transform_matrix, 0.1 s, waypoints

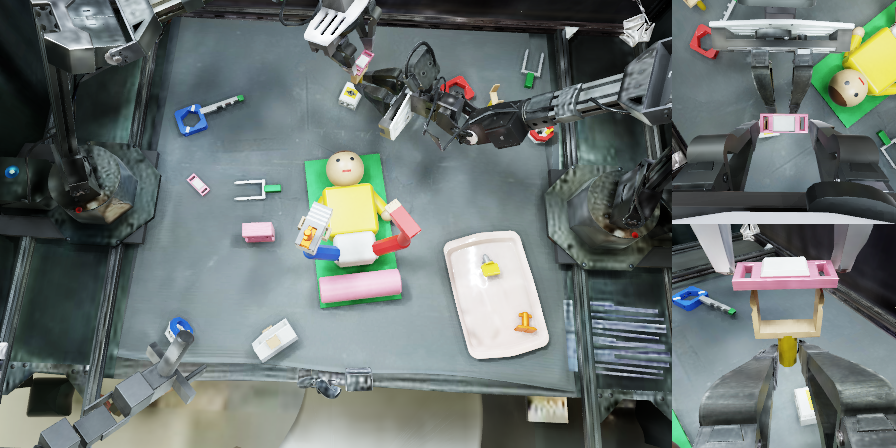R 192 -7 139, 49 85 -19, 87 -50 0, 11. L 196 2 205, -13 -23 -96, -87 49 0, 46. Camera -292 25 909, 28 0 -96, 5 -100 1
right matrix: 0.100 0.867 0.488 0.192 0.165 -0.498 0.851 -0.007 0.981 -0.004 -0.192 0.139; gripper: 0.011
left matrix: -0.470 -0.873 -0.129 0.196 -0.842 0.487 -0.230 0.002 0.264 0.001 -0.964 0.205; gripper: 0.046

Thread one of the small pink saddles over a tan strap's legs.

right matrix: 0.102 0.867 0.488 0.192 0.164 -0.499 0.851 -0.007 0.981 -0.007 -0.193 0.139; gripper: 0.000
left matrix: -0.468 -0.875 -0.122 0.199 -0.844 0.483 -0.234 0.005 0.263 -0.007 -0.965 0.205; gripper: 0.000
